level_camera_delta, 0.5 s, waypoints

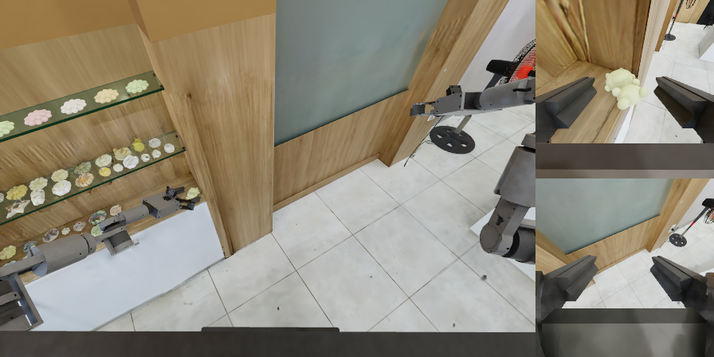R 469 461 631, 2 68 73, 100 -1 -2, 74. L -328 868 634, 46 54 71, 84 1 -55, 74. Base. Camera 967, -1 77 64, 100 1 0

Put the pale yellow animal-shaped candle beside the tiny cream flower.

R500500500 L502505506500501500500 B500500500
